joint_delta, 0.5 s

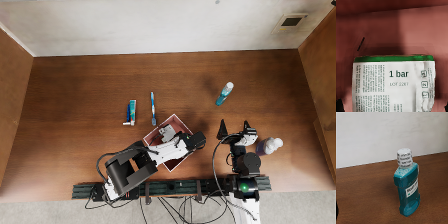R joints 0 0 0 -3 2 7, 248 -259 202, 100 -4 -8, -5 -99 -13, 95. L joints -62 113 65 -46 -25 -96, 212 3 26, 34 25 -91, 55 -83 -2, 82. Camera 33 17 911, 36 -1 -93, -4 -100 0

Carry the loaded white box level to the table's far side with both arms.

R627700633378500434480 L506396635262517491500
